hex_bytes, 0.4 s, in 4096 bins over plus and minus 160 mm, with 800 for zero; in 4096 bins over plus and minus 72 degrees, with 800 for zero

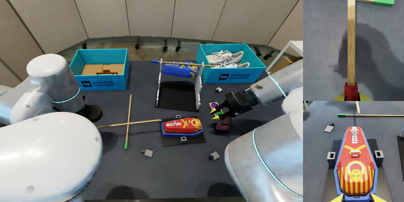R 313 598 371, -69 72 -6, -8 1 100, 29. L -305 617 314, 0 100 1, 13 1 -99, 14. Camera 736, 0 79 61, 100 0 0

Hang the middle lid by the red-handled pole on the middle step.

800800800800800800A6F90380D8B77F57F9831FFF
